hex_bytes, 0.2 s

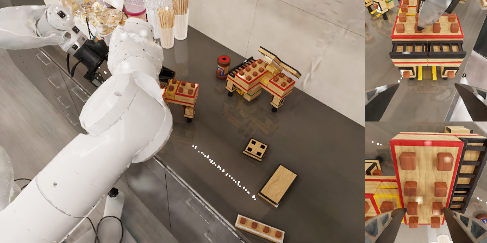R -85 655 684, 11 91 41, -96 0 27, 45. L -204 670 706, 68 71 -20, -28 -1 -96, 74. Camera 807, 0 78 63, 100 0 0

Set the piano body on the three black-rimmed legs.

7F28027D7800800800FFF800800800800800800024
